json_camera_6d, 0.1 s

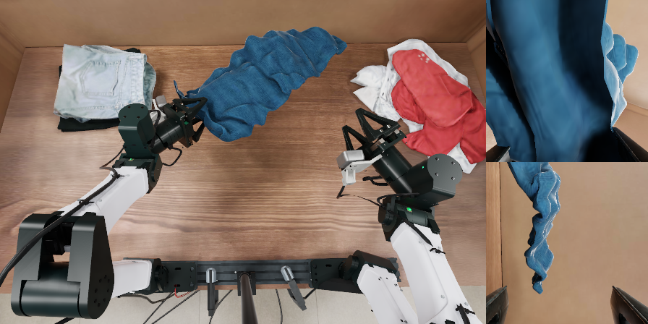R 242 -86 583, -53 -80 30, 7 -39 -92, 65. L -99 -131 673, 68 -57 46, 0 -62 -78, 54. Camera 790, 0 -31 -95
{"right": {"position": [0.242, -0.086, 0.583], "rotation": [-0.846, 0.461, -0.267, 0.074, -0.393, -0.916], "gripper": 0.065}, "left": {"position": [-0.099, -0.131, 0.673], "rotation": [-0.732, -0.532, 0.425, 0.000, -0.625, -0.781], "gripper": 0.054}}

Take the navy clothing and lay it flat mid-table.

{"right": {"position": [0.263, -0.059, 0.577], "rotation": [-0.908, 0.356, -0.221, 0.067, -0.398, -0.915], "gripper": 0.066}, "left": {"position": [-0.121, -0.101, 0.670], "rotation": [-0.656, -0.669, 0.350, 0.104, -0.539, -0.836], "gripper": 0.015}}
